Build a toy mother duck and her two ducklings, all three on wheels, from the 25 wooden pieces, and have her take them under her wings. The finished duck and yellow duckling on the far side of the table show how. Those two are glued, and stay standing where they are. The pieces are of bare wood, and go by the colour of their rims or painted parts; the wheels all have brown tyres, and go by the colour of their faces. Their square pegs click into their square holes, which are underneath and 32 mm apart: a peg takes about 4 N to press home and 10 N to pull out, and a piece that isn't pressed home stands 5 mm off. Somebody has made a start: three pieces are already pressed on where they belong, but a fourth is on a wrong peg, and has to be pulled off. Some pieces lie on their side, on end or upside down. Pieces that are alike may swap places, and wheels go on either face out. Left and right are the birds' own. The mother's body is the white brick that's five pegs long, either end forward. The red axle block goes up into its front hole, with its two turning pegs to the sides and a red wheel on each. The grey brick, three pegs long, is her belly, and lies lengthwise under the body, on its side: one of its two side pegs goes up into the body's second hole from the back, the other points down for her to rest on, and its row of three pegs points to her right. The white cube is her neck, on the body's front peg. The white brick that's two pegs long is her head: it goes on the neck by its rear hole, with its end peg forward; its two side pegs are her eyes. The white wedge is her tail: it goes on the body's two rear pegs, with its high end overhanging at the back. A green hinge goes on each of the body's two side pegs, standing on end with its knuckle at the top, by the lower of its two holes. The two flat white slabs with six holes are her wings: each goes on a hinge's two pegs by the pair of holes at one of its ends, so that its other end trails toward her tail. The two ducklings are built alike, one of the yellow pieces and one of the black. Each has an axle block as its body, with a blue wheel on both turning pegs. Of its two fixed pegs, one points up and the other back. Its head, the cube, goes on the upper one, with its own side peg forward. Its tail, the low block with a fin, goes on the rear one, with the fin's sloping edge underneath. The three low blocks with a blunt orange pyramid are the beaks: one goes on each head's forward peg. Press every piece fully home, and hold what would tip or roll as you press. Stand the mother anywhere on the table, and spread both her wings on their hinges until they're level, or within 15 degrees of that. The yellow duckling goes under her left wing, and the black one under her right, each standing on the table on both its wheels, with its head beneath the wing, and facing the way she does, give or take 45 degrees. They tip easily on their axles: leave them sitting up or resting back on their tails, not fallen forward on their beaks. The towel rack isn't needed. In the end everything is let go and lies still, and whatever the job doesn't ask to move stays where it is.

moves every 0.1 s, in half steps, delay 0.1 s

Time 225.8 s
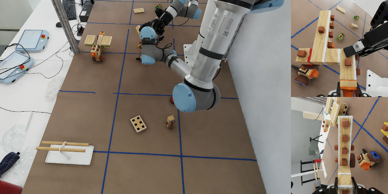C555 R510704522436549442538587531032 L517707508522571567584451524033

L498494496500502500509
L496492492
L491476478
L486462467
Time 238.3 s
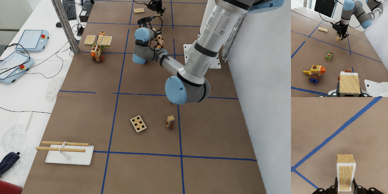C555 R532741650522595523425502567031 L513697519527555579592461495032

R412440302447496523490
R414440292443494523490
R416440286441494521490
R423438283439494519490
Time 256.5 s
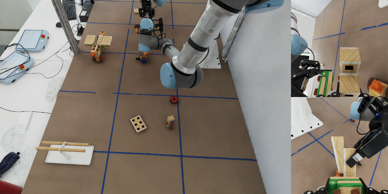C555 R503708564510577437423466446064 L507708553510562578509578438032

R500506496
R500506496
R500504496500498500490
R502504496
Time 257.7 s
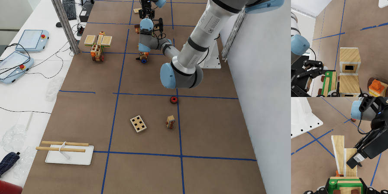C555 R504710562510577437424465445064 L507708553510562578509578438032

R502504496
R500504494
R500504494
R500506494
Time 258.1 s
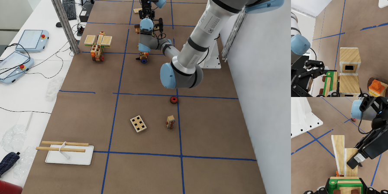C555 R504710562510577437424465445064 L507708553510562578509578438032

R502506494
R502506494
R502506494
R502506494
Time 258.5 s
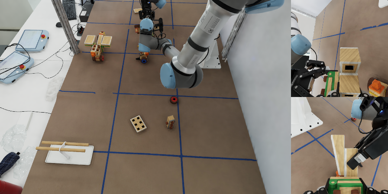C555 R504711561510577437424465445064 L507708553510562578509578438032

R502504496
R502504496
R502502496
hold
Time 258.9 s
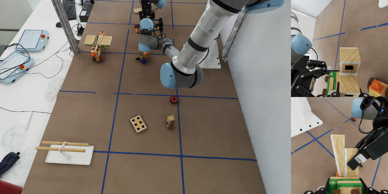C555 R504712561510577437424465445064 L507708553510562578509578438032

hold
hold
R500500500
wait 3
R500500500496500500490
R500500500492502500490
R502502500492502500490
R502502500494502500490
R500500500500500500490
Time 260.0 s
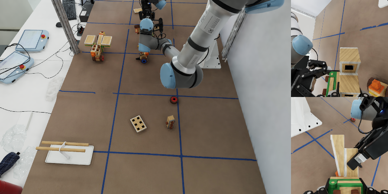C555 R504712561510576435424464446064 L507708553510562578510578438032

R500500500500500500490
R500500502
R500498502
R500496504
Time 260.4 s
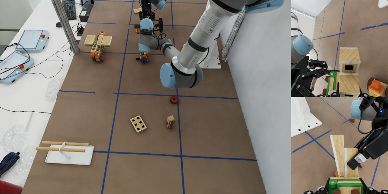C555 R504712561509575435424464447064 L507708553510562578510577438032

R500496504
R500496504 L500498500500500500514
R500496504 L500498500500500500513
R500496504 L500500498500500500513
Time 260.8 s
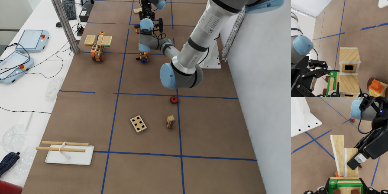C555 R504712561509575435424464447064 L507708553510562578509578438032

R500496504 L500500498500500500513
R500496502 L500498494500500500508
L500494490
L497482472
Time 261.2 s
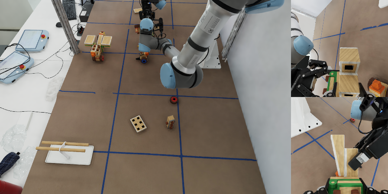C555 R504711561510575435424464447064 L507708553510561578509578438045

L494472456
L496464424491488486500
L501460398485476475500
L512472375474454453500
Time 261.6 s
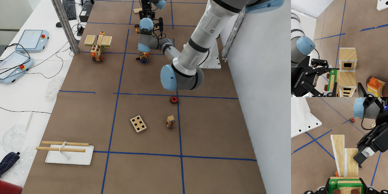C555 R504711561510575435424464447064 L506704547510562578512577437045

L521486363463436438500
L529504360454420428500
L533516360450410424500
R500492490498502504490 L537526362446402425500
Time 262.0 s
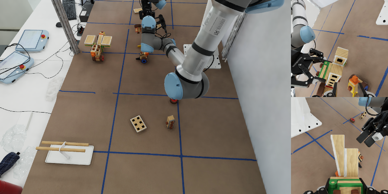C555 R504711561510575435424464447064 L508702533507570571542562434045

R499480482494504508490 L539530364444398427500
R502454450487512525490 L545536364443394433500
R504430422478520537490 L547538362441392437500
R506418380467530558490 L547538360439390445500
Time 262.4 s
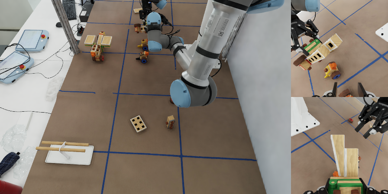C555 R503709559505574433424459449064 L512705517504583556582529450045

R507412347457538572490 L549540357438388451500
R508438325452544584490 L549540353436384461500
R509466313448548591490 L551540349434382467500
R510500331452544582490 L553540345435380479500
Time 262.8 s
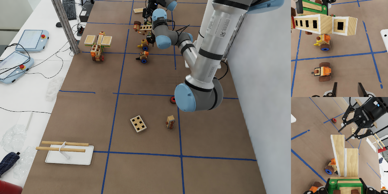C555 R503701541476560424434432467064 L518709501502594534600501490045

R513526353457540572490 L552540341433380487500
R513536391467530554490 L554540335434380501500
R512538423476522539490 L554540331434382511500
R510528453485514525490 L556542327435384525500
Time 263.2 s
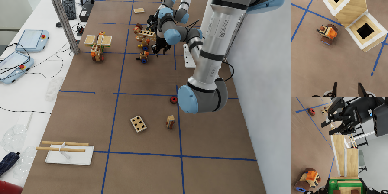C555 R504702523448534422456411491064 L524714482498600507592499540045

R507518474491508514490 L557542321436386537500
R505510486496504506490 L559542315440390551500
R504506492 L561542311443396565500
R504504496 L561542305452404580500
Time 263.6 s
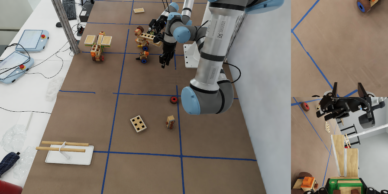C555 R505705519442526423463407497064 L531719461489597477561525575045

R502502496 L562544301458412592500
L562542299471426604500
L560542299481438611500
L560542303495456612500
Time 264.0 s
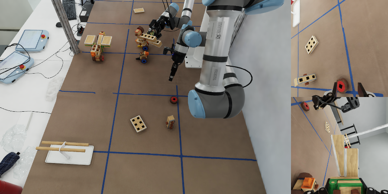C555 R505705518442525423463407497064 L538725437470582452515554583045

L559540305506468614500
L557542309521482611500
L557542311531494607500
L553542315543506600500
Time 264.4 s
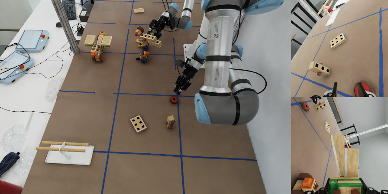C555 R505705518442525423463407497064 L546731412443560445473549582045

L551544315553516594500
L539544324558522581500
L528546332561528569500
L507542363552526550500
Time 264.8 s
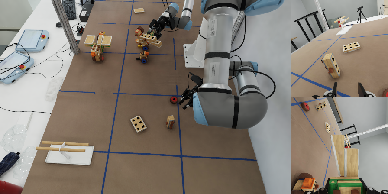C555 R505705518442526423463407497064 L551735395423546455463525589045

L489538396540522534500
L479528433525514519500
L476520459514508509500
L483512475506504504500
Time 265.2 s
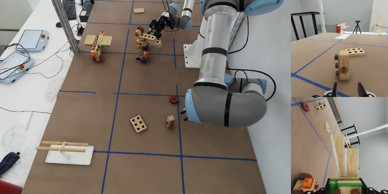C555 R505705518442526423463407497064 L551740381413539471469502595045

L487508485
L492504490
L496502494
L498500494
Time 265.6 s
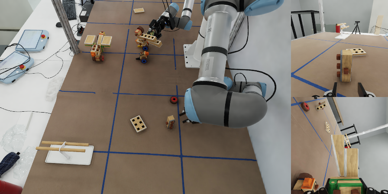C555 R505705518442526423463407497064 L550741379412539473470500595045

L498500496
L498500496
hold
hold
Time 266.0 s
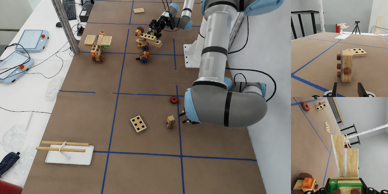C555 R505705518442526423463407497064 L550741379412539473470500595045

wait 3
L492504498
L486508497
L470514491
L457520488
L447524485
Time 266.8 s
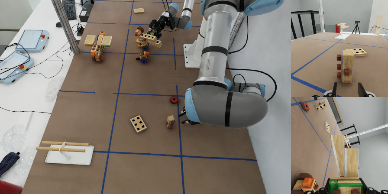C555 R505705518442525423463407497064 L547742378412539473470500596045

L443526483
L447524483
L451522484
L461516488
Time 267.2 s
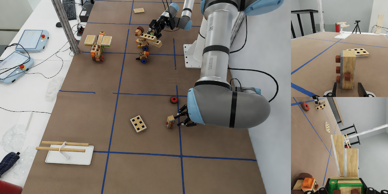C555 R505705518442525423463407497064 L541745376412539473470500596045

L470512491
L480508493
L486506495
L492504496
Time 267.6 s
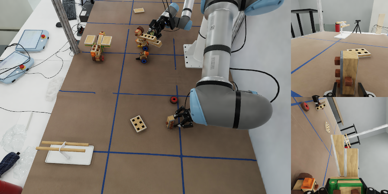C555 R505705518442525423463407497064 L537747375412539473470500596045

L494502498
L498502500502498500460
L500500500502498500460
L500500500500498500460
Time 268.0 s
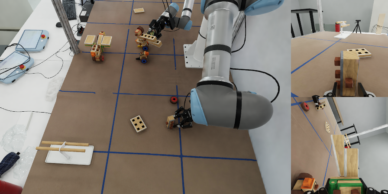C555 R505705518442525423463407497064 L537747375412539473470500595045

hold
L502500500500500500468
L502500502500500500468
L502500502500500500468
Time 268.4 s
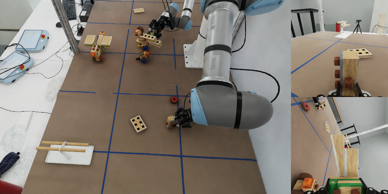C555 R505705518442525423463407497064 L536747374412539472470500595031

hold
hold
hold
hold
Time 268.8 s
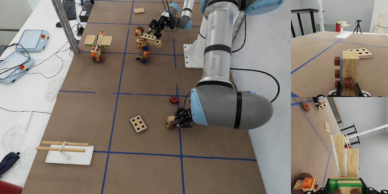C555 R505705518442525423463407497064 L537747375412539472470500595031

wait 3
R508502496504500504490 L498494500
R516502491510498508490 L498488500
R533504480521494515490 L498468502
R547504472529490521490 L498448500500502498490
R547504472529490521490 L493422522499506488490
R543504476527492519490 L488402545499512480490
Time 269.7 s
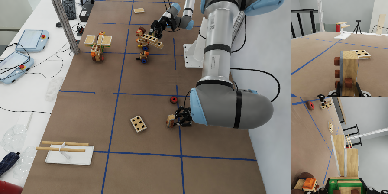C555 R508706516442528424468406490064 L537744375412539472470499595031

R531502484519494513490 L480394581498520466490
R520500491512496507490 L475394611500526456490
R512500495506498504490 L470402632499532448490
R506500498 L467410644499534444490
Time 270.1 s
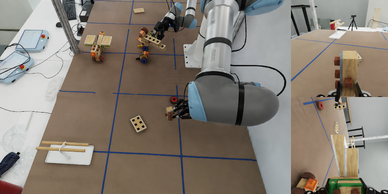C555 R512706514442532425475405480064 L535731386417552479478504597031

L465416654499538440490
L464418662499540438490
L461414678501544432490
L459410692500548426490
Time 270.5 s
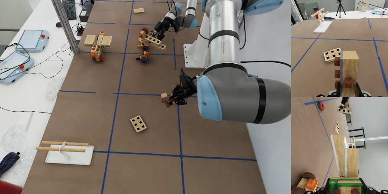C555 R512706513442532425475405479064 L532724400429569487490509599031

L458406708502552422490
L456400716504554418490
L455396718506554418490
L456394714504554418490
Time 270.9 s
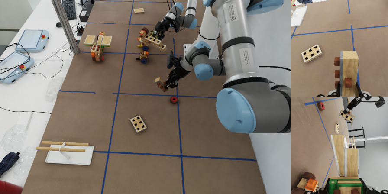C555 R513706513442532425475405479064 L527714423454589497512509599031

L456392710504552420490
L456392708504550420490
L458392706504548418490
L458392704502548418490
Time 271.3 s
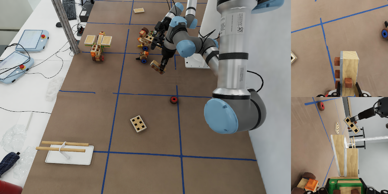C555 R513706513442532425475405479064 L522704449487599504535501594031

L458392704502546418490
L458392704502546418490
L461402694502542424490
L467412682503538430490
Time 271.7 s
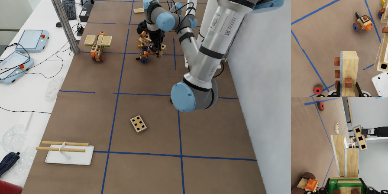C555 R513706513442532425475405480064 L517691476526596502553484584031

L476438655501532440490
L482462633502526450490
L493488594500518466490
L499508564501510478490
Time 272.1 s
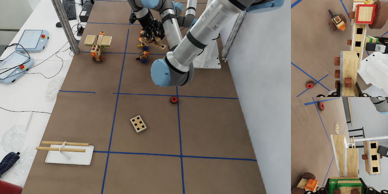C555 R513706513442532425475405480064 L514685492547588498558472577031

L502516538499506488490
L505520522500502494490
L505516512
L502510506
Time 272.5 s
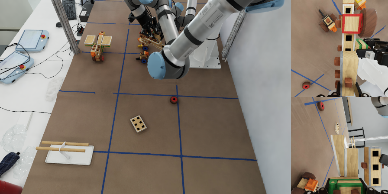C555 R513706514442532425475405479064 L514686498553585496558468575031

L500506504
hold
hold
hold
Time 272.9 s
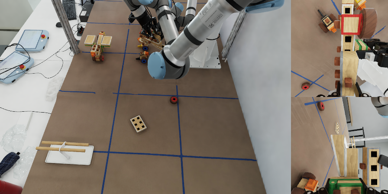C555 R513706514442532425475405479064 L514687499553585496558467575031

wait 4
L500502500
L500502502
L500504502500502500490
L500506504
L500506504
L500506504
L500504502
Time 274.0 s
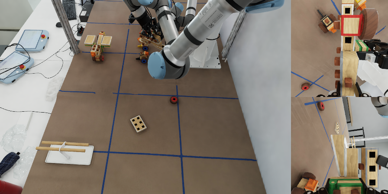C555 R513706514442532425475405479064 L514688499553585496558467575031

L500506502
L502506502
L502506502
L502506502
